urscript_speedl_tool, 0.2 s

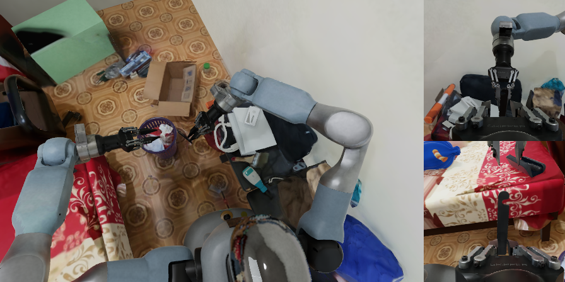R -88 825 315, -67 58 -46, -41 22 88, 17. L -203 737 298, 88 32 34, 43 -25 -87, 33. Camera 1230, 0 94 34, 100 0 0

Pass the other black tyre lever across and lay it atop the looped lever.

speedl(in_tool([0.043, -0.001, 0.007, 0.00, 0.11, 0.02]), a=5) # right
rq_move(229) # right
speedl(in_tool([0.016, 0.015, 0.021, -0.05, 0.12, 0.04]), a=5) # left
rq_move(173) # left
